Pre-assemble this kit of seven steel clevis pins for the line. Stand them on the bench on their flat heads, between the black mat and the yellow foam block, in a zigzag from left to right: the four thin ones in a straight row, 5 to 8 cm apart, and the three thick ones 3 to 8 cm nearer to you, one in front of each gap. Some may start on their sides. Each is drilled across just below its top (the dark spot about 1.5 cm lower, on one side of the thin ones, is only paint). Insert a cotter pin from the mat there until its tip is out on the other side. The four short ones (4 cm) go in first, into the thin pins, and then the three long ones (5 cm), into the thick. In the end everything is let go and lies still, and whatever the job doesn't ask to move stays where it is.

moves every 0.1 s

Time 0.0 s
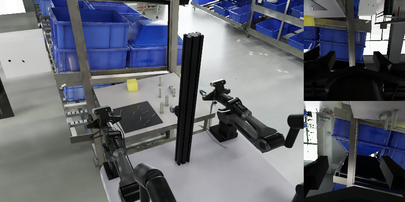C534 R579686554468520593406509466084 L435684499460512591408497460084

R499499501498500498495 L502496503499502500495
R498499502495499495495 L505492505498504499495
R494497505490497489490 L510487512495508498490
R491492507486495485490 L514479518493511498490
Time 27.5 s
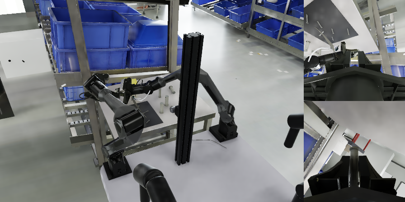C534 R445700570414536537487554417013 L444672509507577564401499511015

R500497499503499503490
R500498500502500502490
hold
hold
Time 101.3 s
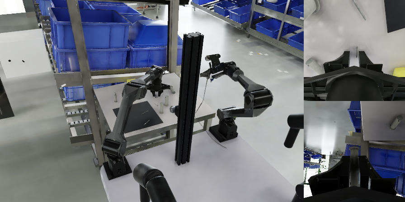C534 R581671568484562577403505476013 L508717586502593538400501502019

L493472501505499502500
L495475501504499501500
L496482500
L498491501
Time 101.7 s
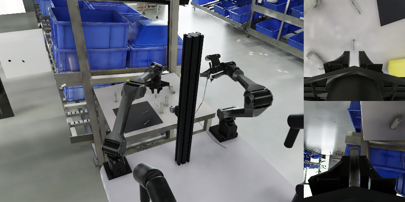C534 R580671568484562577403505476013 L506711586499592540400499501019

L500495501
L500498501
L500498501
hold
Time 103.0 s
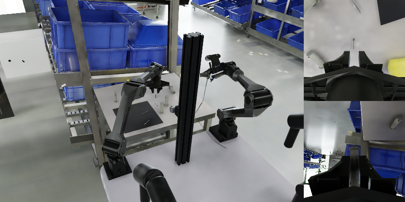C534 R580671568484562577403505476013 L506711587500591541400499501019

L500522502
L500520502
L500519502
L500518501
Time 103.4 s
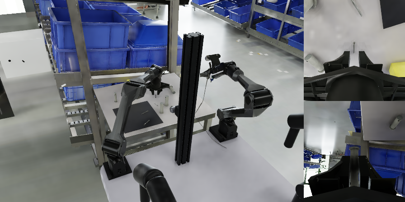C534 R580671568484562577403505476013 L507714587500591542400500501019

L499516501
L499513500
L499512500
L499511500
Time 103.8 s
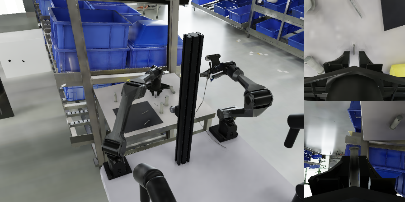C534 R580671568484562577403505476013 L507715587500591542400500501019

L499510500
L499510501
L499509501
L499506500
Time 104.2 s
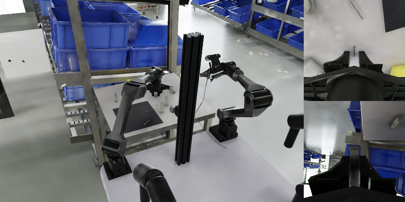C534 R580671568484562577403505476013 L507717587500591542400500501019

L499504500
L499504499
L499504499
L499504499
L499504499
L499504499
L499503499
L499503499500500500495
L499503499500500500495
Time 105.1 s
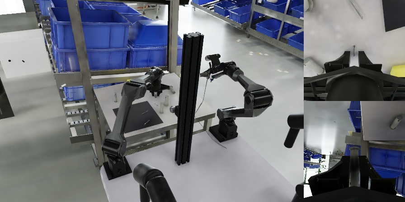C534 R580671568484562577403505476013 L507717587500591543400499501016

L499503499500500500491
L500503499499500500492
L501503498499500500494
L502503498499501500495
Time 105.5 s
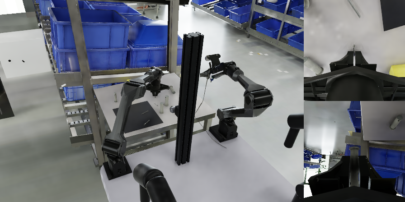C534 R580671568484562577403505476013 L506717588500590543400499501003

L502503497
L502502498
L503503498
L502503498
L502502498499500500505
L503501498
L502495497499502500500
L501490496499503501500
L497478490498509503500
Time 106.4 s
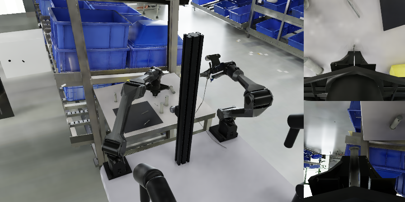C534 R580671568484562577403505476013 L506717587500590543400499502002

L492467485498514506500
L486459478498522510500
L482451475500528512500
L479457472499534513500
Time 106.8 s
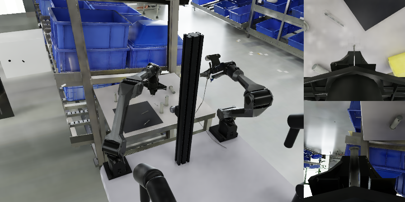C534 R580671568484562577403505476013 L502709580500593538404489527002

L478466468497537514500
L478476466496538514500
L480482464495539514500
L481485463495539513500
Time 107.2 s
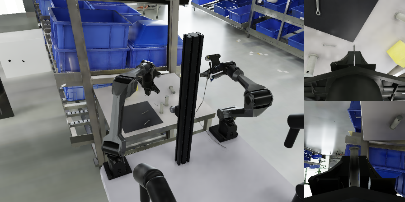C534 R580671568484562577403505476013 L495704570500595533424479561002

L482487461494540512500
L482489460494540511500
L483491459494540510500
L484494457494540508500
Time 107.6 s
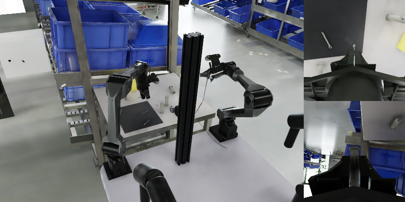C534 R580671568484562577403505476013 L488702554501597525467477591002

L485496456493541507500
L486498455493541506500
L487500454492541506500
L489508454490539505500
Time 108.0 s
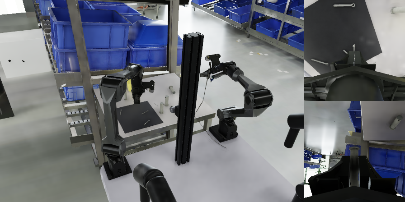C534 R580671568484562577403505476013 L482701540503598518513482597002

L490515454489538504500
L492523457487534503500
L494528459485531502500
L497529467486524500500
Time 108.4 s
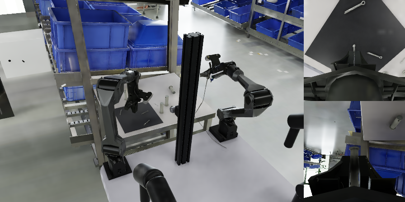C534 R580671568484562577403505476013 L477708526502600506550494586002

L499528473488518499500
L501523483491510499500
L503520489493505499500
L504516493494501498500
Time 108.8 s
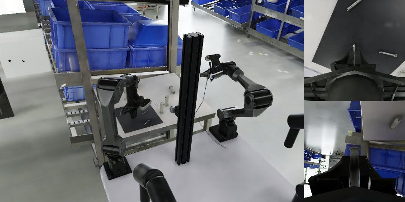C534 R580671568484562577403505476013 L476713522502600502560497580002

L504514493494500499500
L504511493494500499500
L504509493494500499500
L504508493494500499500
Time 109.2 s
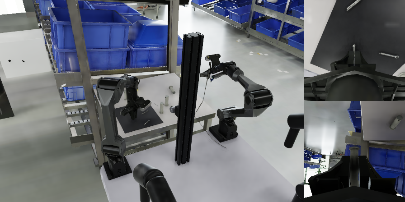C534 R580671568484562577403505476013 L476715522503600503560496580002

L504507493494500499500
L504507492493500499500
L504507493493500499500
L503505493494500499500
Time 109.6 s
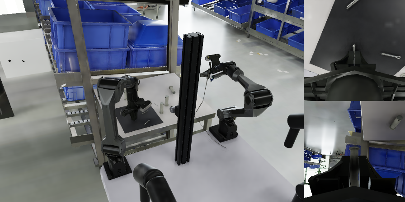C534 R580671568484562577403505476013 L476716522503600500560498580002

L502502495496500499500
L501502495497500500500
L500502496
L500501497
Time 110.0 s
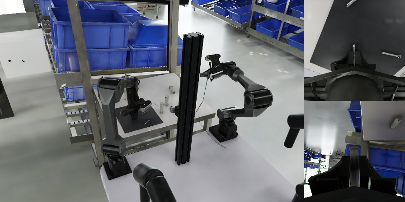C534 R580671568484562577403505476013 L477716521504600499560499580002

L500501497
L500501497
L500501498
hold
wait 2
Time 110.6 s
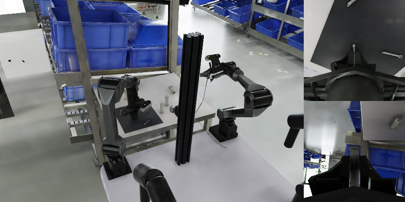C534 R580671568484562577403505476013 L477716521504600498560499580002

L500501499499500500518
L500501499500500500518
L500500501501500500511
L500497503
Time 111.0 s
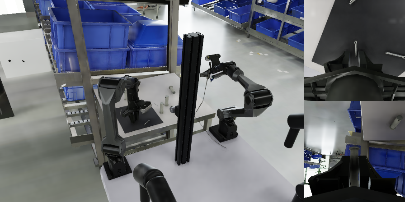C534 R580671568484562577403505476013 L476717520503600495560502580019

L500496504
L500497504
L500497504
L500497504
L500497503
L500497503
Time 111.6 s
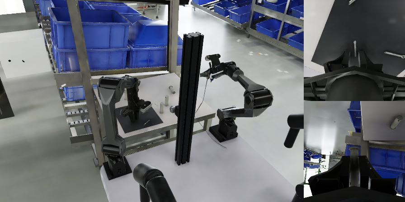C534 R580671568484562577403505476013 L477717520503600496560501580019

L500498502
L499494501500499500500
L499489501500498500500
L494480501502492499500
L490474499503487499500
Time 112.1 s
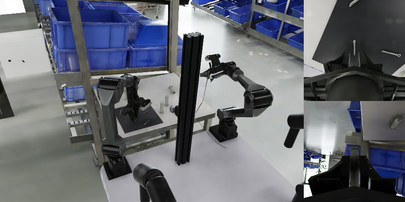C534 R580671568484562577403505476013 L476714521504600498559499581019

L482468498506478498500
L477466498508471497500
L473467496511465495500
L471471494511462495500
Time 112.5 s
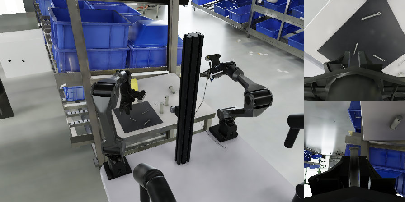C534 R580671568484562577403505476013 L469701521506599513528486595019

L470477492511461494500
L471480493512461494500
L471483494514461493500
L471483496515461493500
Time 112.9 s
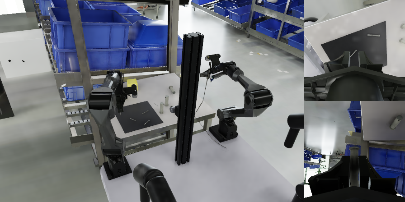C534 R580671568484562577403505476013 L460694517504596528484473595019

L471484497516462492500
L472484497517462491500
L473484496518463490500
L473484496518463490500
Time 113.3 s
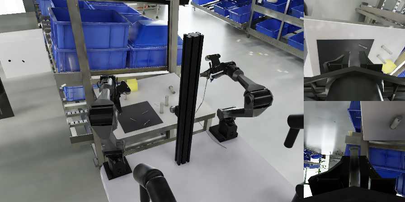C534 R580671568484562577403505476013 L452688513498590544444462574019

L474484496519464489500
L474484496520465489500
L475484496521466489500
L475484496522466488500
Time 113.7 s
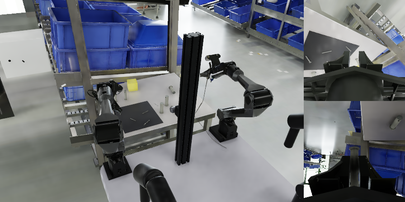C534 R580671568484562577403505476013 L445684509490582556419460543019

L476483496523467488500
L476483496524468488500
L477484495525469488500
L477486494526470488500
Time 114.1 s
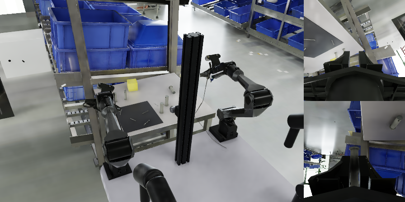C534 R580671568484562577403505476013 L438680502476568569404471496019

L478492494527471488500
L479498495528472488500
L481503497528475490500
L481505498526478491500
